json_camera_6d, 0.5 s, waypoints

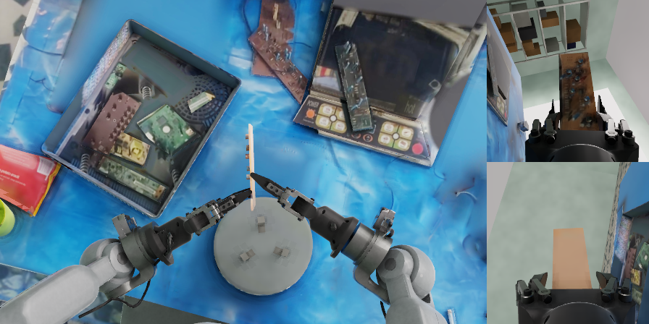R 22 26 1244, -84 -54 9, 7 5 100, 78. L 7 54 1244, 87 -49 -9, -8 5 -100, 59. Camera 1451, 0 -23 -97
{"right": {"position": [0.022, 0.026, 1.244], "rotation": [0.544, -0.839, 0.003, 0.073, 0.051, 0.996], "gripper": 0.078}, "left": {"position": [0.007, 0.054, 1.244], "rotation": [-0.494, -0.869, 0.001, -0.081, 0.045, -0.996], "gripper": 0.059}}

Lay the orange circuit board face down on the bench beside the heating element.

{"right": {"position": [0.017, 0.024, 1.245], "rotation": [0.541, -0.841, -0.002, 0.077, 0.047, 0.996], "gripper": 0.027}, "left": {"position": [0.007, 0.054, 1.244], "rotation": [-0.494, -0.870, 0.000, -0.082, 0.046, -0.996], "gripper": 0.018}}
